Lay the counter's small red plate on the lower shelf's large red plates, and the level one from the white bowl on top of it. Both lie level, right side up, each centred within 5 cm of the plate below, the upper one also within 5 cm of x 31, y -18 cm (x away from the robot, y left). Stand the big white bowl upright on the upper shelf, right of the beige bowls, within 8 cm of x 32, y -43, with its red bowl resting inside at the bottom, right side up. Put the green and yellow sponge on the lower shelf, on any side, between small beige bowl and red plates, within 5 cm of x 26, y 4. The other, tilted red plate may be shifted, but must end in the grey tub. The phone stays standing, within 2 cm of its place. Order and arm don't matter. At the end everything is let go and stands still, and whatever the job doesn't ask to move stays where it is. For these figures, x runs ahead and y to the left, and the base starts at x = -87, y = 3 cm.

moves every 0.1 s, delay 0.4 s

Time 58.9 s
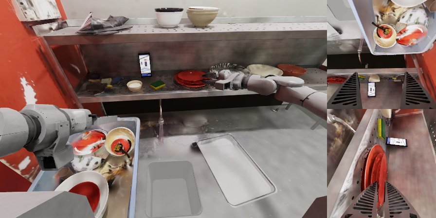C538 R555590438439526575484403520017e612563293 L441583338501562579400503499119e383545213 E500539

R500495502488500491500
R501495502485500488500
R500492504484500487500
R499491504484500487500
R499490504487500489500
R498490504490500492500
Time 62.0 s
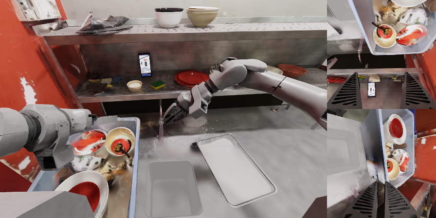C538 R499610359432574502427432504018e607562299 L441583338501562579400503499119e383545213 E500539

R454523449499495501500
R455524448499495501500
R455524449499496501500
R455524449499496501500
R454523450499495501500
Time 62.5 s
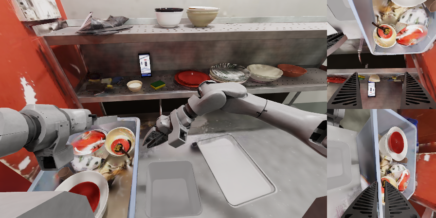C538 R480621336432573498427432498018e603572294 L441583338501562579400503499119e383545213 E500539

R459521455500496501500
R464518461500497501500e473521486
R473514471499498501500
R480511478499498501500
R490506491
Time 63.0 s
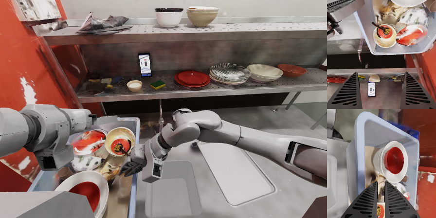C538 R458634311432573492428432492018e591584288 L441583338501562579400503499119e383545213 E500539

R496501497
hold
hold
hold
hold
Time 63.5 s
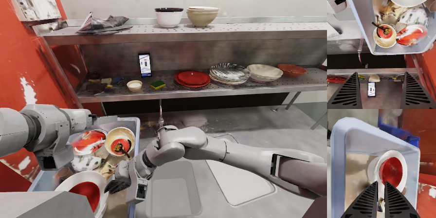C538 R447640297432572489429431489018e582591284 L441583338501562579400503499119e383545213 E500539

R498511502500500497505
R495522502500500494505
R492526502501500493500
R490524502501500495500
R489518501
R490513501
R490511499
R491512498
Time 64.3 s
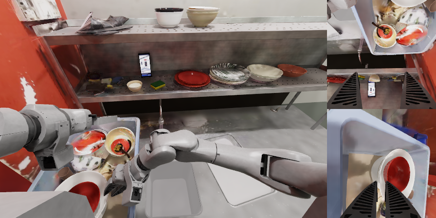C538 R445647298436576489425435489021e578591284 L441583338501562579400503499119e383545213 E500539

R494507498
R498502499
hold
hold
hold
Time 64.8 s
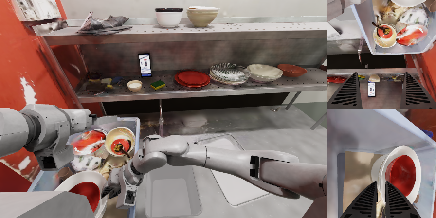C538 R440655298438578490423437489021e572593284 L441583338501562579400503499119e383545213 E500539

R500500499500500499479
R500500499500500499479
R500500499500500500494
R500499500500500500494
R499499500500500500494
R499489500
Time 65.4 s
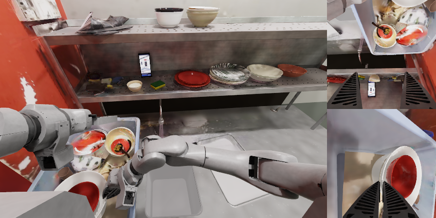C538 R440656298438578489423437489007e571593284 L441583338501562579400503499119e383545213 E500539

R500478501
R499462503
R500454506
R500452508
R501454509e503482527
R500462509e505479529
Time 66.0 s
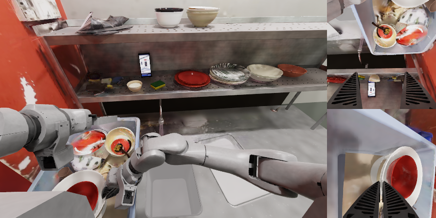C538 R440653297439578489422438488007e571592284 L441583338501562579400503499119e383545213 E500539

R502472512
R502485508
R500493503e502494506
R500497501e502496504
R500498500
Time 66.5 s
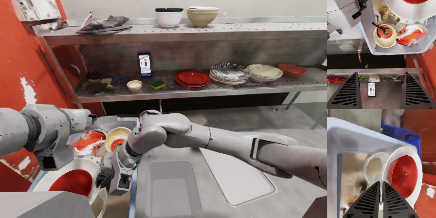C538 R440631300438578489423437489007e571586294 L441583338501562579400503499119e383545213 E500539

R499498500
R499498499
hold
hold
hold
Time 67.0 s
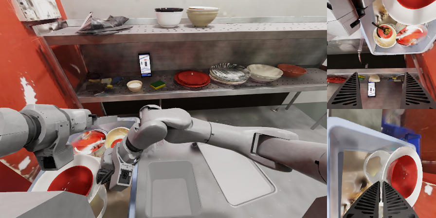C538 R441629301439578490423438488007e572584297 L441583338501562579400503499119e383545213 E500539

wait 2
R509499507500505500494
R517498515500509499494
R531497526501516498494e532494497
R540495533501521498494e539491496
R547490539501523498494
R550488542501524498494
R550484539500524498494
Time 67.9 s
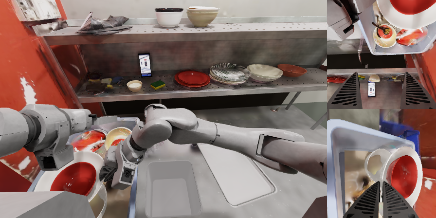C538 R443627303438578492422438493007e575584296 L441583338501562579400503499119e383545213 E500539

R550483535499524498494e530482500
R548477534500523499494e527476508
R549471536501522498494
R547466533501520498494
R544462531501519499494
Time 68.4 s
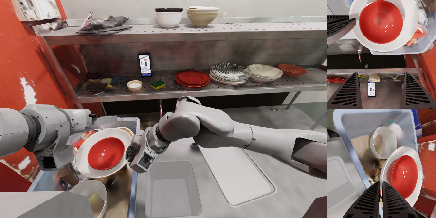C538 R464621320442580516424440524007e591581292 L441583338501562579400503499119e383545213 E500539

R542456529501517499494
R541450529502516499494
R538446525502514499494
R535444522502512499494
R532440522503511500494
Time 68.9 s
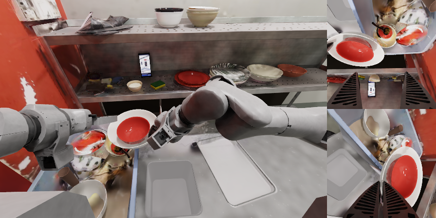C538 R488606335454582534437443553007e603565299 L441583338501562579400503499119e383545213 E500539

R531441519503511500494
R531442518503511500494
R531440518503511501494
R532440519503512501494
R532440518504513501494
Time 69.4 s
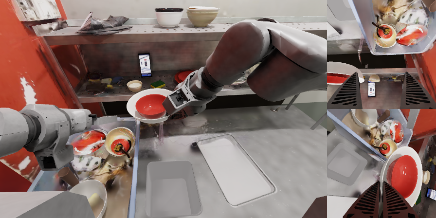C538 R505582344464583542449444566007e609538308 L441583338501562579400503499119e383545213 E500539

R531438518505514501494
R531439516504515501494
R531438516505516501494
R531435515507517502494
R533438517507518502494
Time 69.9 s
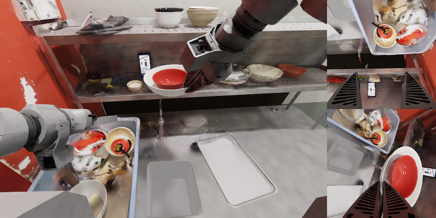C538 R520556350473582550463443573007e614513305 L441583338501562579400503499119e383545213 E500539

R535441519507518501494
R538444525507516500494
R540444530507514500494
R542456532504512500494
R544464533502511500494e502485479
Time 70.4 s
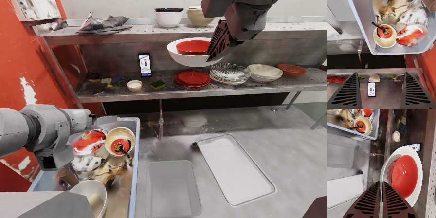C538 R536532357488580559486440579006e616489295 L441583338501562579400503499119e383545213 E500539

R545468536502509500494e501487483
R544469537502508500494
R544474539501507500494
R545479541500507500494
R544482543500507500494
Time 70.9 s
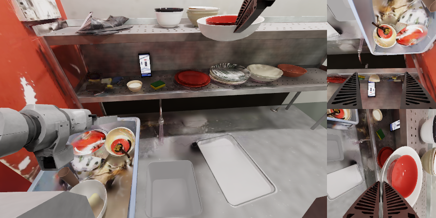C538 R555516370502578563504437578006e616478284 L441583338501562579400503499119e383545213 E500539

R543484544499507500494
R540489547498506501494e482492516
R537491550498504501494e478494522
R531493551499503501494
R527499551499502501494
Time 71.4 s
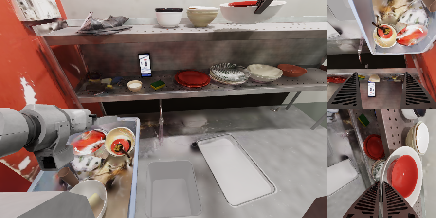C538 R579504392510578562516437576006e613475285 L441583338501562579400503499119e383545213 E500539

R521508546498502502494
R519512542497501501494
R514519533498501501494e470515531
R510520526
R505524515
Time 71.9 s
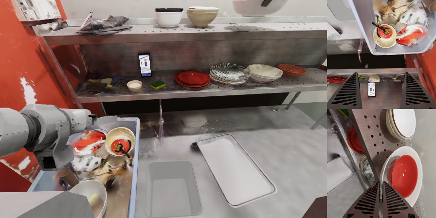C538 R596500417512580559525440576006e602475297 L441583338501562579400503499119e383545213 E500539

R502524507e504506501
R501518501
R504511499e503498497
R503503499e499498499
R502500499e496499501
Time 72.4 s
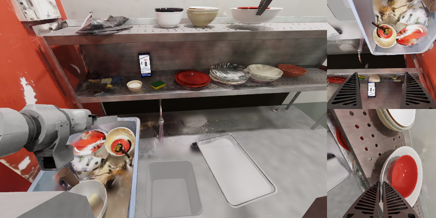C538 R601508430512581558526441576006e593482309 L441583338501562579400503499119e383545213 E500539

R502499499e495499502
R503499499
R502499499e495499502
Re495500502
Re495500502
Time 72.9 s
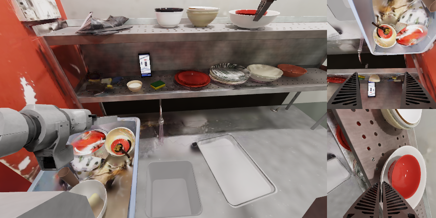C538 R601514430511581558526442577005e596482307 L441583338501562579400503499119e383545213 E500539

R501499500499500500521e495502504
R501499500499500500521e495502504
R499500501500499500517
R499502499
hold
hold
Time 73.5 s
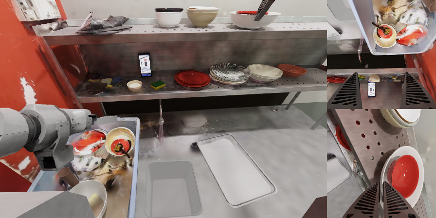C538 R601513430511581558527442577016e595482308 L441583338501562579400503499119e383545213 E500539

hold
R498492494
R497485489
R497482484501501499500
R498483480503501499500
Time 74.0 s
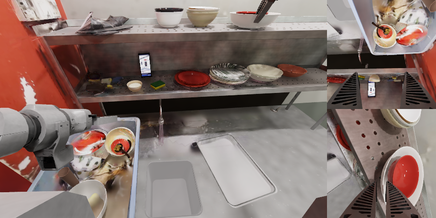C538 R601513430511581557527442577025e596482307 L441583338501562579400503499119e383545213 E500539

R498487474508501498500
R498491469511501498500e542483443
R497496469511501499500e536490449
R495493473509500500500
R498497484505501500500
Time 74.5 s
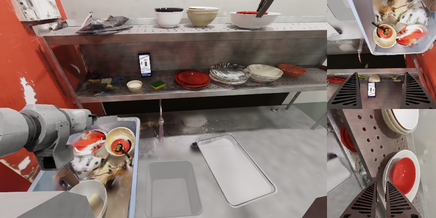C538 R599508425511580558525441577025e599478303 L441583338501562579400503499119e383545213 E500539

R501500493
R501502498
R501503498
R501504498
R501503498
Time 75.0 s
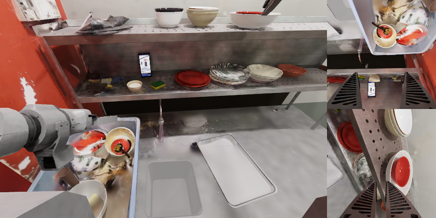C538 R597505414514570570523428566025e613474284 L441583338501562579400503499119e383545213 E500539

R501502499
hold
hold
hold
hold
